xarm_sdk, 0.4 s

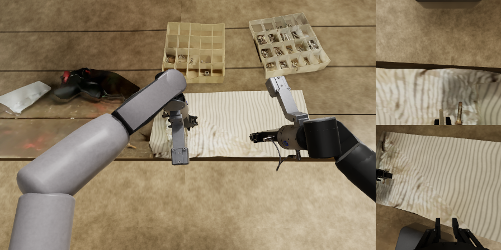R 505 -185 111, 40 28 -87, 24 -95 -20, 20. L 568 21 32, 13 -11 -99, -5 99 -12, 11. Camera 156 -7 858, 46 2 -89, 1 -100 -2
right.set_servo_cartesian([505.4, -185.0, 110.9, -167.3, -26.5, 8.6])
right.set_gripper_position(238)
left.set_servo_cartesian([568.0, 20.8, 31.6, -173.2, 7.2, -176.1])
left.set_gripper_position(132)

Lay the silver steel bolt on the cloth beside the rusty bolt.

right.set_servo_cartesian([505.5, -185.2, 110.9, -167.4, -26.5, 8.7])
right.set_gripper_position(236)
left.set_servo_cartesian([569.7, 11.9, 29.2, -173.6, 7.9, -179.4])
left.set_gripper_position(46)
